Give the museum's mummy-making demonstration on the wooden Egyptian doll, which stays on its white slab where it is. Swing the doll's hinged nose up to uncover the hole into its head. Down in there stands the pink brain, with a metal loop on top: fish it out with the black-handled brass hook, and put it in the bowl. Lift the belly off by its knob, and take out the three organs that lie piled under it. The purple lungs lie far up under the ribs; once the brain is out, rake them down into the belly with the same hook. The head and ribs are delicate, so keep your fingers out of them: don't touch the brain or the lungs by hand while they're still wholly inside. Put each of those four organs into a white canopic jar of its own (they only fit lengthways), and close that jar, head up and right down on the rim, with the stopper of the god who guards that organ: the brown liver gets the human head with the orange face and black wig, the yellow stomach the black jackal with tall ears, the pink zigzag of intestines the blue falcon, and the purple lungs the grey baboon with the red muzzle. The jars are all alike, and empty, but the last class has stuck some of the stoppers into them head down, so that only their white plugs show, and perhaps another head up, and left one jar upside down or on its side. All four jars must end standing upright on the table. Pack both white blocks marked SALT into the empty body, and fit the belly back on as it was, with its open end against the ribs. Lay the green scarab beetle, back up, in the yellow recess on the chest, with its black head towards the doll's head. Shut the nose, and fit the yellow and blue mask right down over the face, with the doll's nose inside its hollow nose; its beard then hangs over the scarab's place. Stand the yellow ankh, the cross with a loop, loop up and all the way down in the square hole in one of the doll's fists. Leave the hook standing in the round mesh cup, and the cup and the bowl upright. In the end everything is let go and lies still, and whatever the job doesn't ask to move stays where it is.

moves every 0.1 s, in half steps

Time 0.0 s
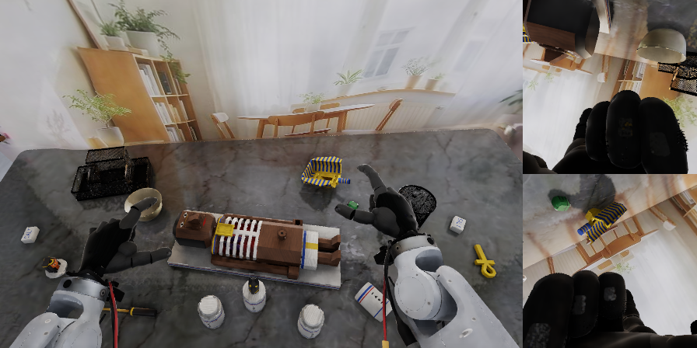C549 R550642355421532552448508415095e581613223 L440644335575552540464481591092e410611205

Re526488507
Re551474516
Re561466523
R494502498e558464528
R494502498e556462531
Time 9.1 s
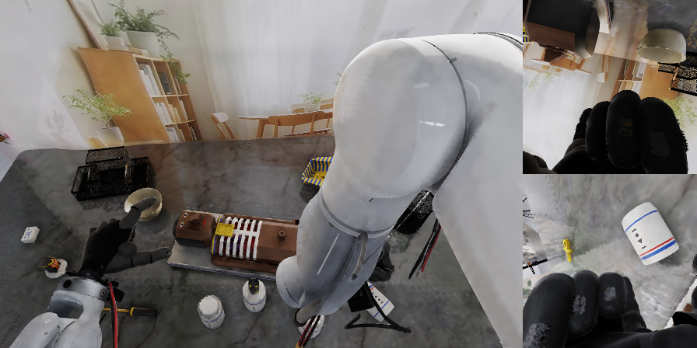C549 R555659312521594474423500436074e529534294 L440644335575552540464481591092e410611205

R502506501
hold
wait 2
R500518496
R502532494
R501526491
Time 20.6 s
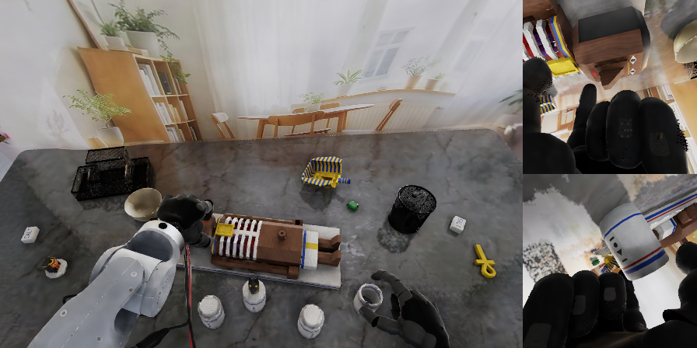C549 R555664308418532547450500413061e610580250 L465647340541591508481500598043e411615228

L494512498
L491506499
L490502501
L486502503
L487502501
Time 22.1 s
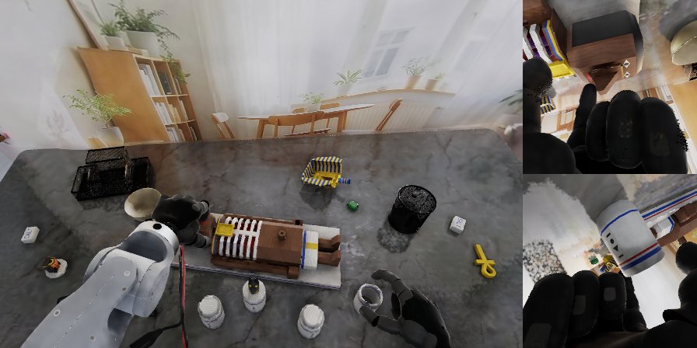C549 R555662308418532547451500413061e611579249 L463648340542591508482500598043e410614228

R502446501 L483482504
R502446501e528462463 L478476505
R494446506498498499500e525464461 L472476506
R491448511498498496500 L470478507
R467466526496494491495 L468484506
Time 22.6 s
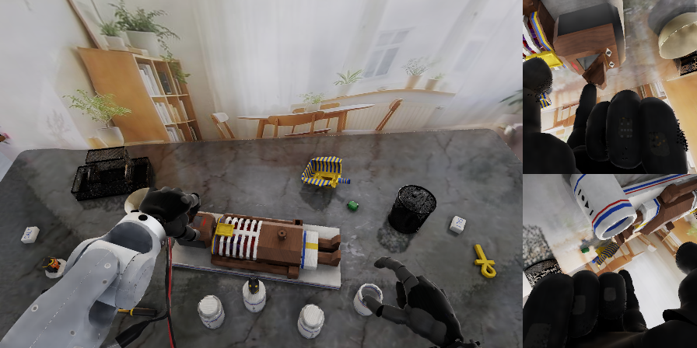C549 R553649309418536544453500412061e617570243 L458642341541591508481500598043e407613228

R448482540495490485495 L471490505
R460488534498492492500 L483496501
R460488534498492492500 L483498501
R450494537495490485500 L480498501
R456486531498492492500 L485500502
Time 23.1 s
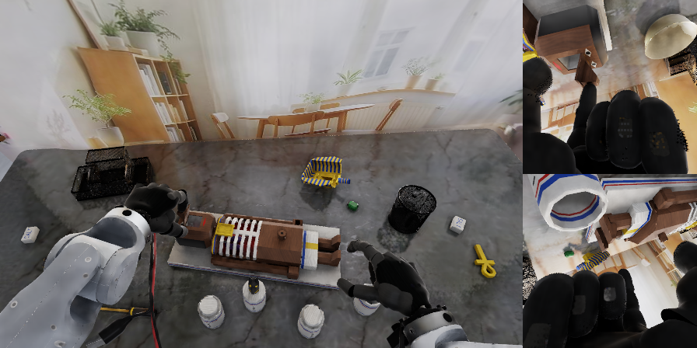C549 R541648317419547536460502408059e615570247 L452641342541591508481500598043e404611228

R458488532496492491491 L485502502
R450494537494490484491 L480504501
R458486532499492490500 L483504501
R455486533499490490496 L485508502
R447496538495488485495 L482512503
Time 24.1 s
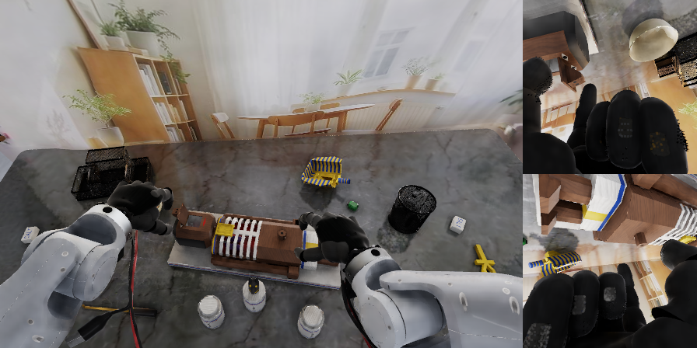C549 R520646333428567519476502403043e608571263 L445640343540591508480500598043e401609227

R465498530496494488495 L534486495
R457492530496492491500 L539486494
R474490522499494494500 L525490497
R482494517499496494500 L522492500
R483498515500496493500 L522492500
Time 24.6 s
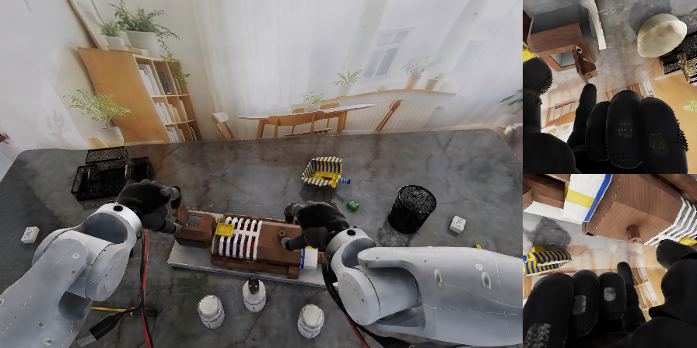C549 R513645337432572514480500402039e603571269 L449638342540591508480500598043e402610228

R479498515499494494500 L524492499
R484500511499496494500 L520494499
R488498511499498494500 L518494497
R487500509498496496500 L517494496
R487498509 L517492499
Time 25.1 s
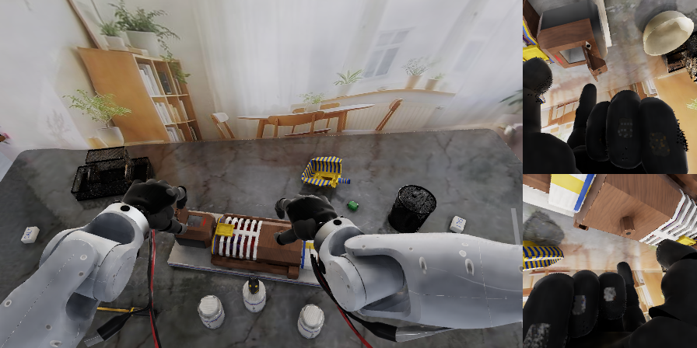C549 R509645341435575511484500401039e600571274 L453637342541591508480500598043e404611228

R489498510498498496500 L517494499
R491500506 L514494500
R495498504 L510496499
R500502500 L507496500
L507496500
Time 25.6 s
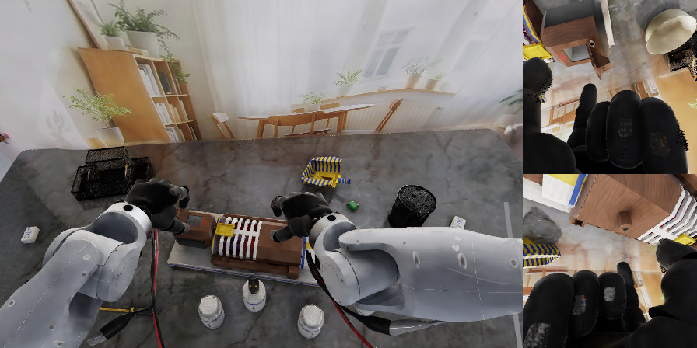C549 R507645342436576510484500401039e598570275 L454637341541591508481500598043e404611229

L507496500
L504498500
hold
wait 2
R501516498
R504530498
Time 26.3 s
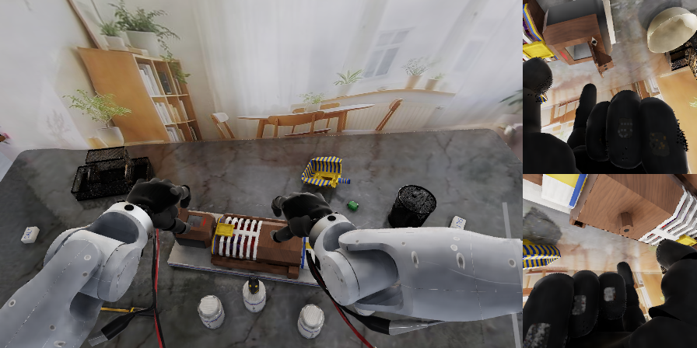C549 R507646342436576510484500401039e598571276 L455637341541591508481500598043e404612229

R505528496
R502524497
R498520499
R499522497
R501518498
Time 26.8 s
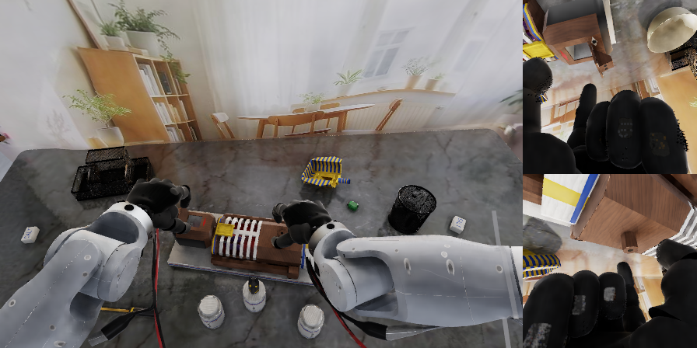C549 R508652342436576510484499401039e596574276 L455637341541591508481500598043e404612229

R501516498
R500514500
R498514499
R498514499
R499510497501500498462
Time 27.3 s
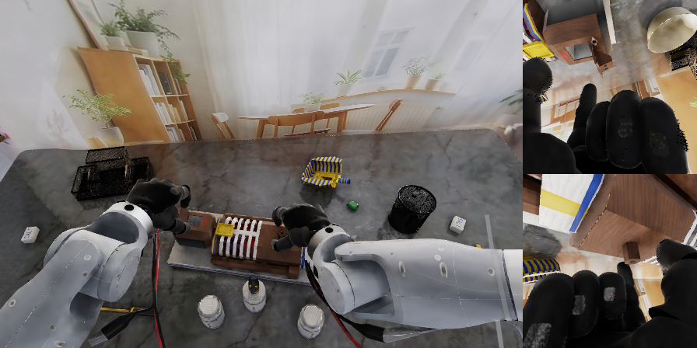C549 R508655342436577510484500401025e595575276 L455637341541591508481500598043e404612229

R501504498501500498462
R501502498500500500492
R501504498500500500492
R501504498500500500492
R502502497
R501502498
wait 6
R501494498
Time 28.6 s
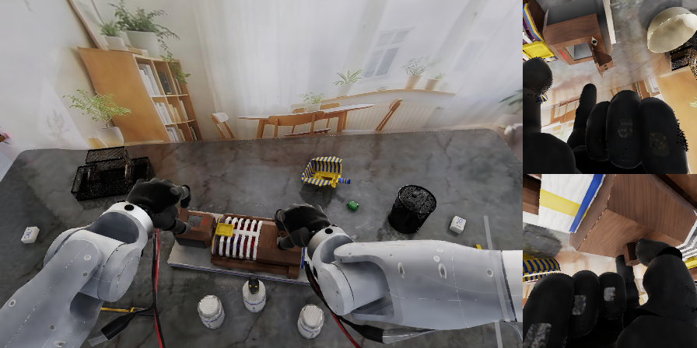C549 R508655342437577510484500401012e596575276 L455637341541591508481500598043e404612229

R501484498
R501450498
R497422501
R494416527
R494424553
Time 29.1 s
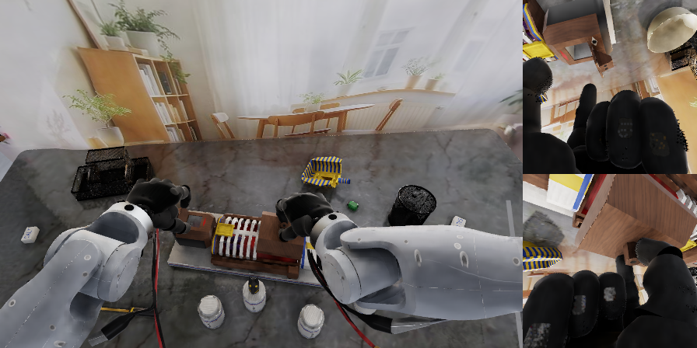C549 R508644343437577508484498401012e598569276 L455637341541591508481500598043e404612229

R498450574
R497474583
R497486583
R495486582
R497486583
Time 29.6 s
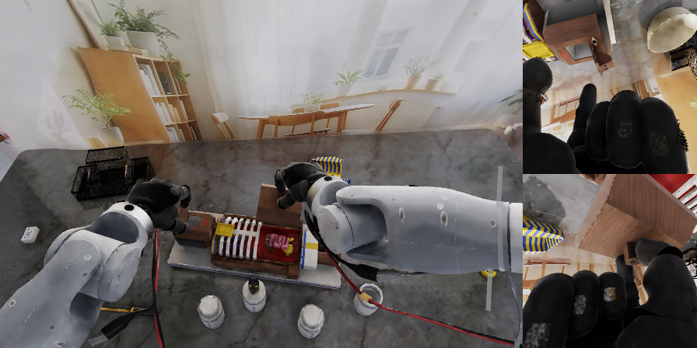C549 R508641359437577509484498401012e594567281 L455637341541591508481500598043e404612229

R498488582
R498512570
R496532559
R497544546
R498526529
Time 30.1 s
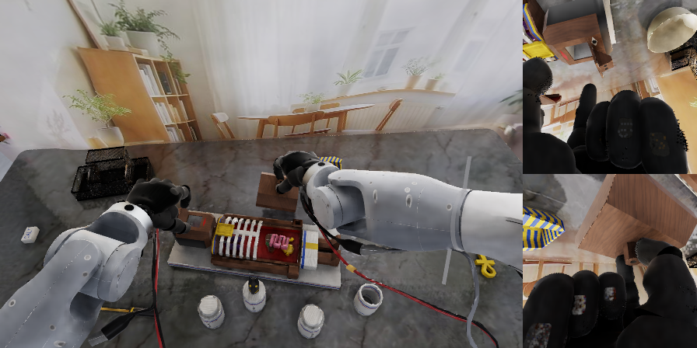C549 R508648374437577509484499401012e583571286 L455637341541591508481500598043e404612229

R498520522
R496520521
R496520521
R497516519
R495510516
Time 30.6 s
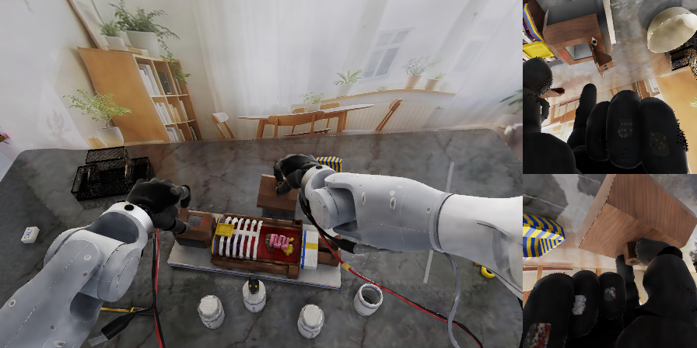C549 R508655378437577509484499401012e578575287 L455637341541591508481500598043e404612229

R497508512
R495506511
R495504511
R495504511
R495504511
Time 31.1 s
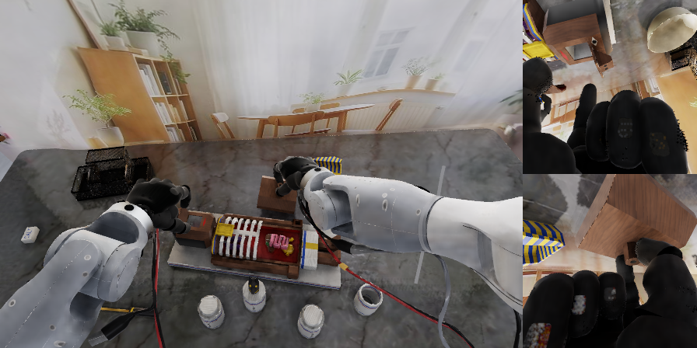C549 R508658380437577509484499401012e575577288 L455637341541591508481500598043e404612229

R496498510
R496492507
R494490506
R494490506
R494490506
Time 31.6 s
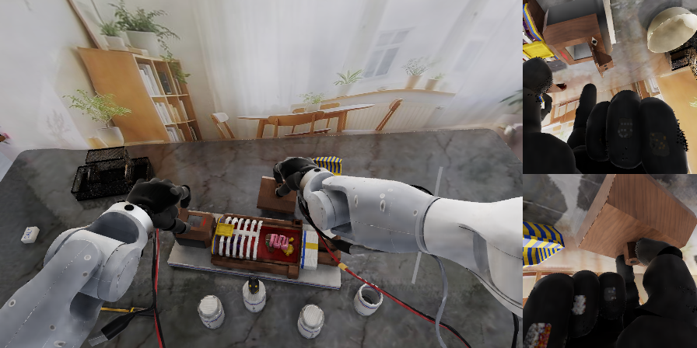C549 R508659380437577510484499401012e574578288 L455637341541591508481500598043e404612229

R497492505
R498494503
R499496502
hold
hold
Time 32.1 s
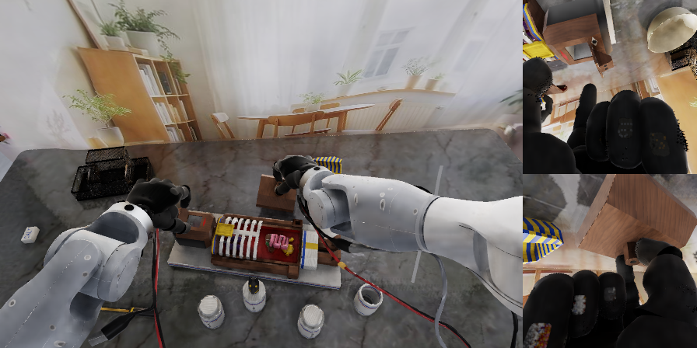C549 R508658381437577510484500401012e574578288 L455637341541591508481500598043e404612229

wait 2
R502510501496498495492
R503518502492498490492
R503520502492500490492
R503518502494500491492
R504518500494500491492
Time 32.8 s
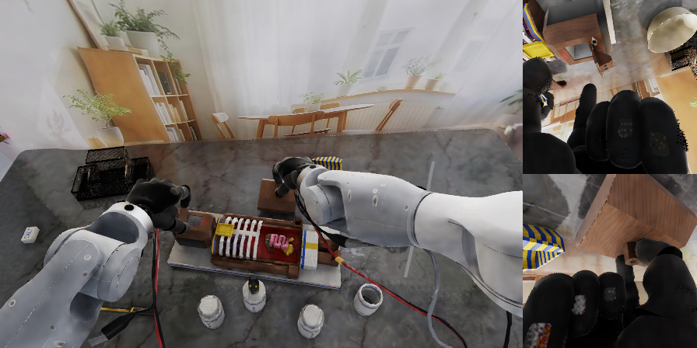C549 R508661381442581505485495401012e571577289 L455637341541591508481500598043e404612229

R504516500494500491492
R503514499
R503514499
R501512498500500500528
R500510496500500500528
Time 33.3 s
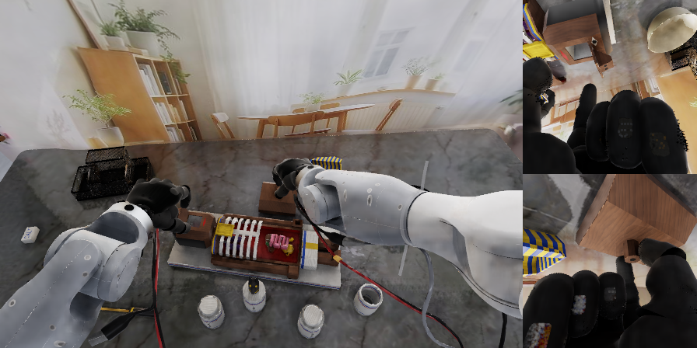C549 R508663382444582504484494401024e569578290 L455637341541591508481500598043e404612229

R500506496498500499516
R500504496
R499504497
hold
hold
R501504498
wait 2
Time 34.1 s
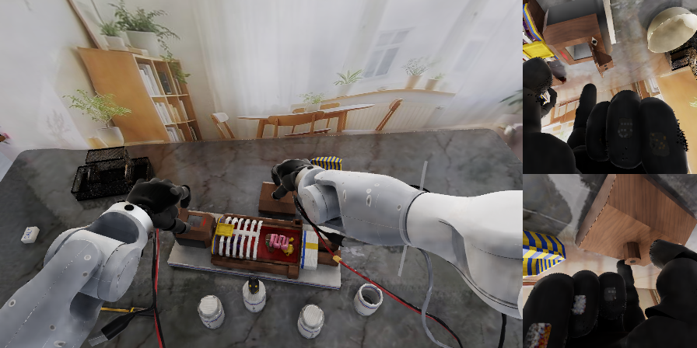C549 R508664381444583503484493401033e570577290 L455637341541591508481500598043e404612229

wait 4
R500468500
R500436500
R503412502
R504410498503496502500
R516430475504488500500
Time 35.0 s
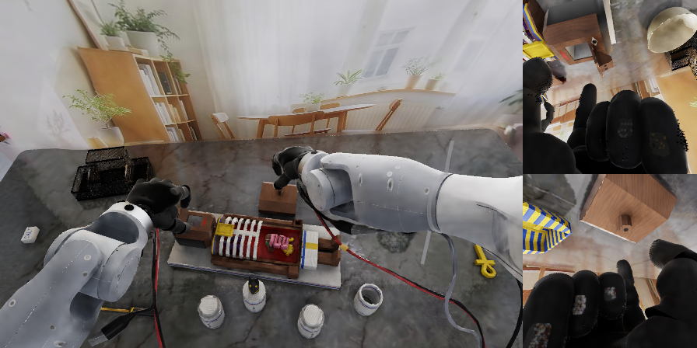C549 R509650379444583502486493401033e578569290 L455637341541591508481500598043e404612229

R530450457504482500500
R537464445503482499500
R524476466501488498500
R518476461503486499506
R520474446504480498506
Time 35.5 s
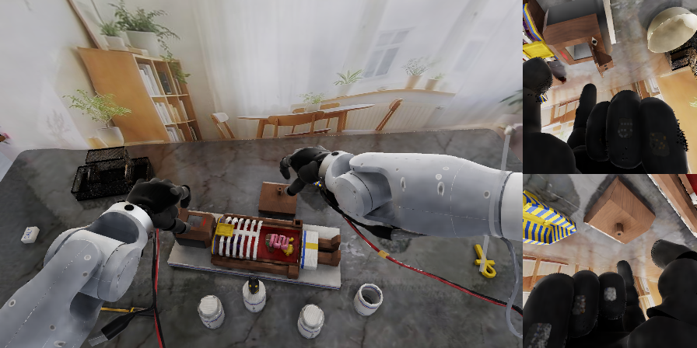C549 R515642367445583495501495400036e591562284 L455637341541591508481500598043e404612229

R530474438503478499500
R519480462503486499500
R510488459503486499500
R498488440503480499500
R501490427501476498500
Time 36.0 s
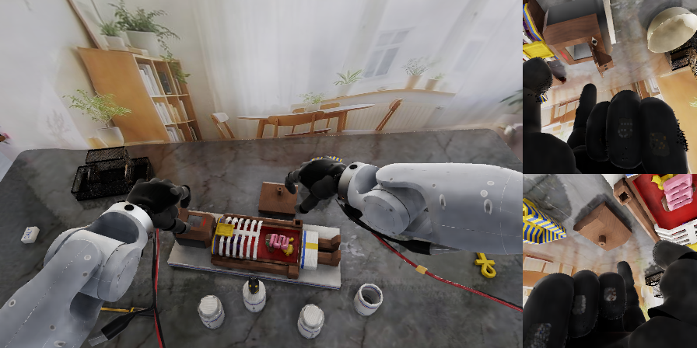C549 R518639353448584487519496402037e601557277 L455637341541591508481500598043e404612229

R502492456503484499500
R495494459503486499506
R484496443504480498506
R479498429503476499500
R488498456502484501500e514504483
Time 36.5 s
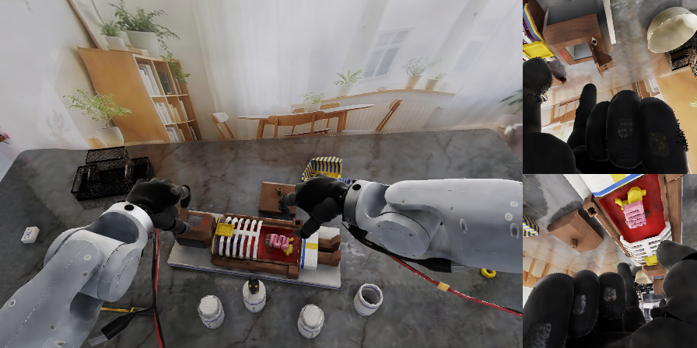C549 R515639340451585480534498406042e605555273 L455637341541591508481500598043e404612229

R484500459503486499500e508508488
R471502448503482499500
R462506433500478500500
R478504457500486500500
R470506462503488499500
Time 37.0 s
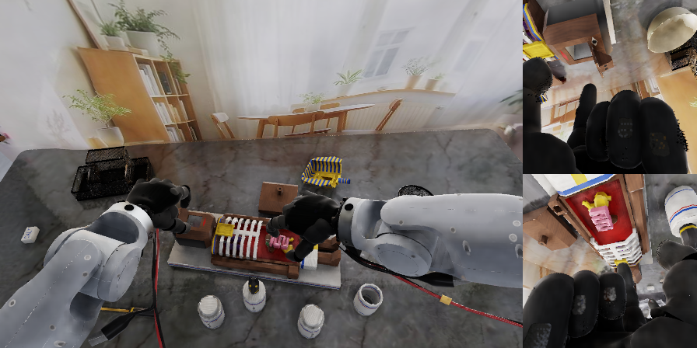C549 R509640327456586474548499412042e605556272 L455637341541591508481500598043e404612229

R459510457503484499500
R450512444500482500500
R467508462502488501500
R472506470502490501500
R474506474501490498500
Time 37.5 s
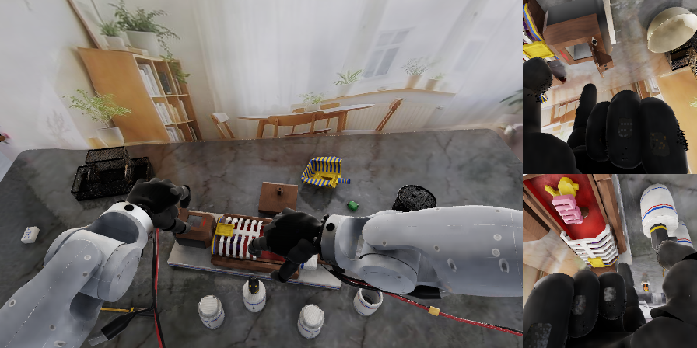C549 R501643318459586471558500418042e603558275 L455637341541591508481500598043e404612229

R472506473501490498500
R478504479502492501500
R483504482
R487502487500496500500
R487502487
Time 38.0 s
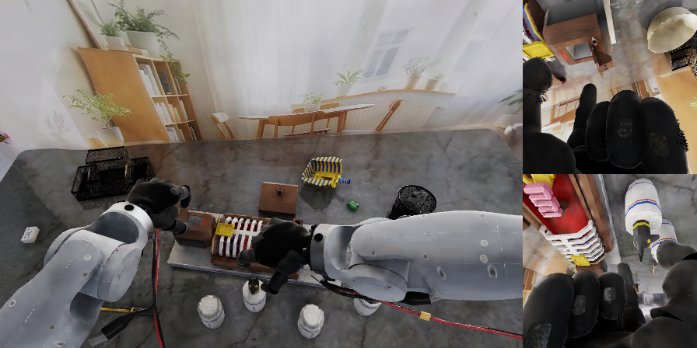C549 R496644313461587469562500421042e600559277 L455637341541591508481500598043e404612229

R488502490501496498500
R489502488501494498500
R489502488
R493500493
R496500495
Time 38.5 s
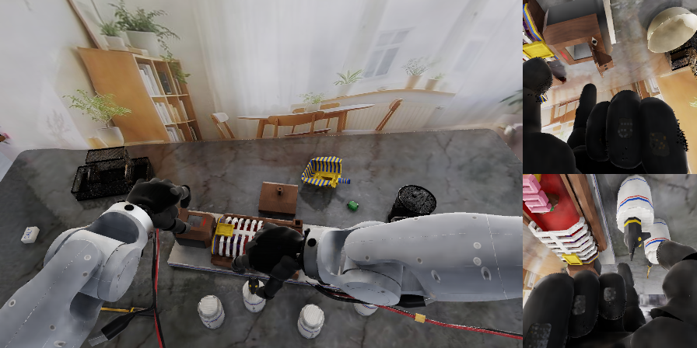C549 R494644311462587468564499423042e599559278 L455637341541591508481500598043e404612229

hold
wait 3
R497514501502498501500
R494528501
R497526501
R500522500
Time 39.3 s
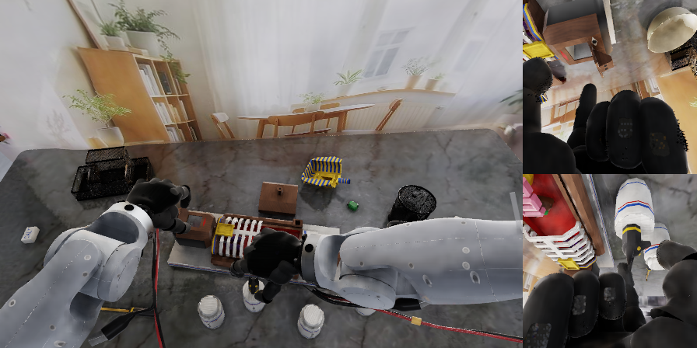C549 R493649311462587468565500424042e597562279 L455637341541591508481500598043e404612229

R501520503
R502520501
R502518501
R502516501
R502514501
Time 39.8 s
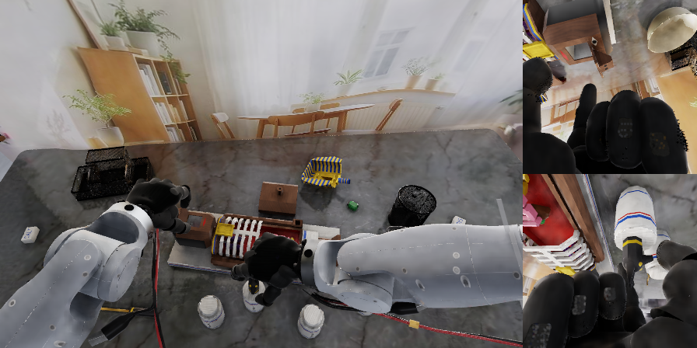C549 R493653311462587468565500424042e596564280 L455637341541591508481500598043e404612229

R499512502
R499512502
R500508500500500500460
R502504501500500500460
R501500503500500500486
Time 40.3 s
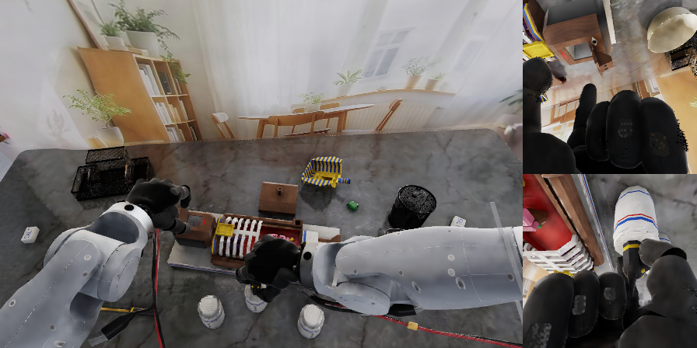C549 R493655311462587468565500424017e595565280 L455637341541591508481500598043e404612229

R501500503500500500486
R501500503500500500486
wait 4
R501492503
R501482503
R501454503 L521492518495504504500
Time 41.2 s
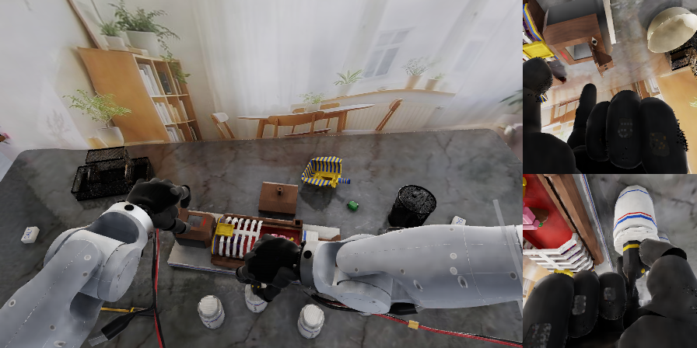C549 R493653310463587467565499424017e596563280 L455637342540591507481501598043e405612231

R501430503 L544484535490510508500
R497436505 L543478537494510506500
R514448519 L543480537494508506500
R535454527501502503490 L551484540490510508500
R531462529 L544482535494510506500
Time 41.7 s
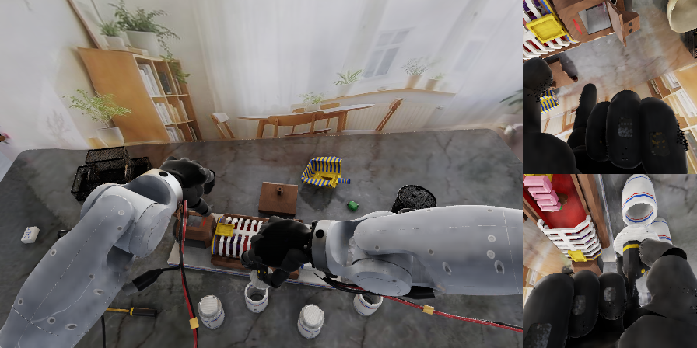C549 R497640313462587467564499424017e602557276 L467633350535594496490508599043e412612247

R539480532502506501490 L538484526497510508500
R553492536500506500490 L543492518495510511500
R565496546501508498490 L552490519496512514500
R540498530503506499490 L530492512497508508500
R542498524502506501490 L528494508499508509500
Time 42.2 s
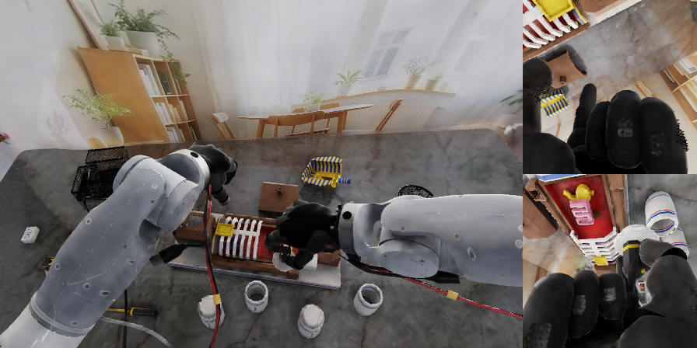C549 R508639320461587469561500421017e606554271 L476631355526596490497511599043e418610258

R556498524500506500490 L535500505499510513500
R574500536501508498490 L547496504500514514500
R574496529502508501490 L542498501502512515500
R576498522502508501490 L539500499502512515500
R576500518501508498490 L541502495502512515500
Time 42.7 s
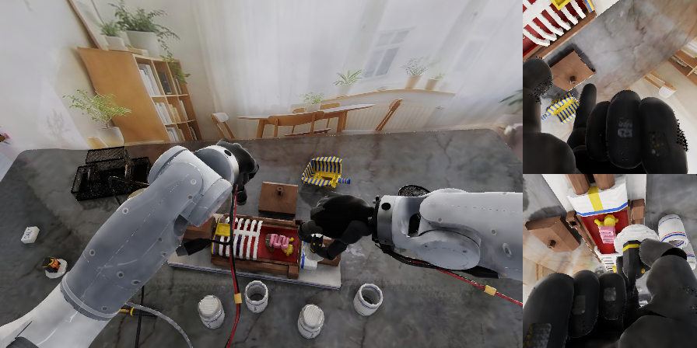C549 R523639325459587471558500418017e611553264 L485631355513598489505511599043e423608264

R577498514501508498490 L538502493505510515500
R576496508502508501490 L537504490505510515500
R577498506502508501490 L535508489506510516500
R547500504 L522504495504506509500
R548502500500506500490 L523510491504506509500
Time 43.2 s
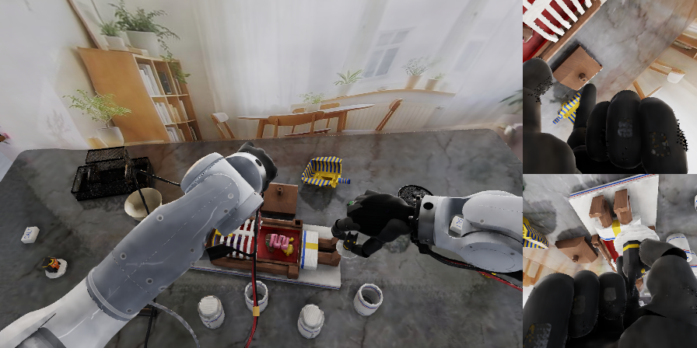C549 R541639326458587474553500415017e616552255 L493632353499600493512507599043e428607267

R559504493500506500490 L526516488506508513500
R577510495501508498490 L536522480506510516500
R567522488500508500490 L532526480509508515500
R561536482500508500490e508514472 L531534477509508515500
R558546476 L531540474507508514500
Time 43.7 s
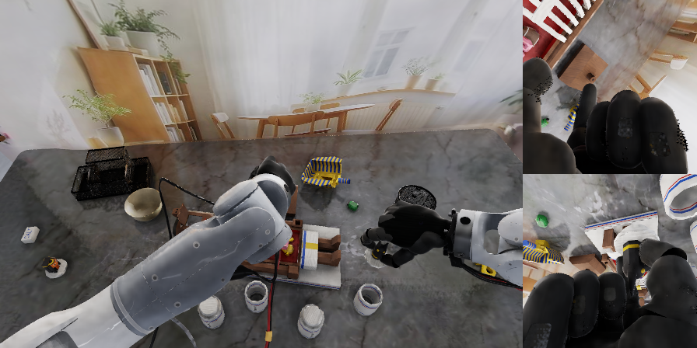C549 R557645323457587476549500413017e619553248 L501638349485599502518501598043e431608266

R554548475499506502490 L532542473507506514500
R548552476500506500490 L530544472509506515500
R545554474 L529542473509508513500
R531536482498504499490 L517530480505506508500
R523528486 L514524485503502507500
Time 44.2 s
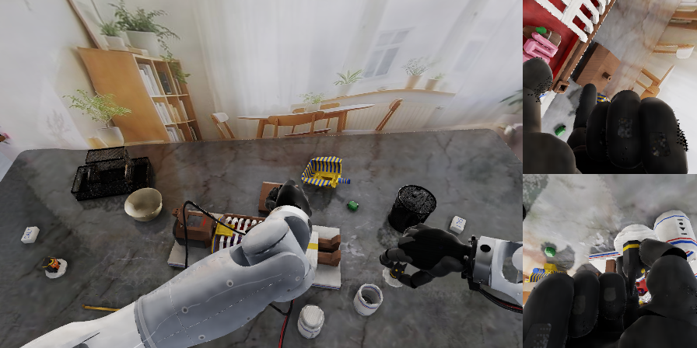C549 R567655318456587478546500411017e619555247 L507646344476596510523496597043e435610264

R520526487 L513522487505502508500
R523528486 L514522485505504508500
R518522490498502499490 L510518488503504507500
R514516493 L508514491
R510512495 L507512493502500504500
